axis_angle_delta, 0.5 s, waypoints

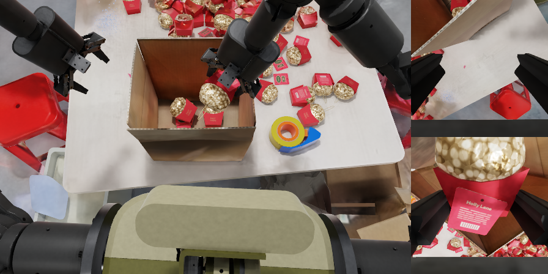R 381 -5 389, 17 21 -96, 48 83 27, 65. L 389 306 390, 19 -12 -97, -83 51 -23, 76. Camera 22 10 978, 35 4 -94, 5 -100 -2

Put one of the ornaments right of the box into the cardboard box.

right position: 1.6 9.8 -25.7; rotation: 0.26 0.75 -0.61 22.3; gripper: 5.5
left position: 0.0 0.0 0.0; gripper: 7.8
